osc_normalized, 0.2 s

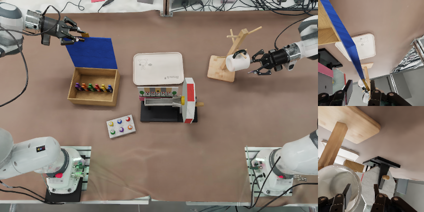R 470 -434 157, -20 91 -36, -91 -31 -28, 40. L 579 412 288, 5 -84 -53, 98 -6 20, 32. Camera -43 27 1046, 32 1 -95, 0 -100 -1

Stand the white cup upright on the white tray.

[-0.006, 0.035, -0.012, 0.000, 0.000, 0.000, 0.07, 0.000, 0.000, 0.000, 0.000, 0.000, 0.000, 0.25]
